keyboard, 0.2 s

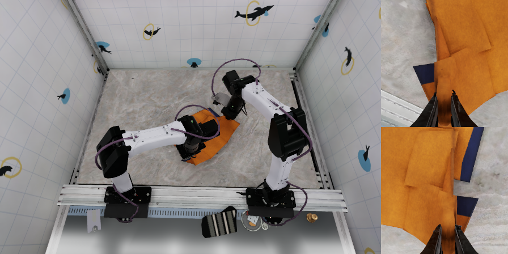R 147 827 522, -13 99 8, 60 1 80, 11. L -30 827 347, -6 99 13, 87 -1 49, 11. Camera 949, -3 87 49, 100 3 0

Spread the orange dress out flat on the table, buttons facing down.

R> a1 f1 x11 L> f1 x11
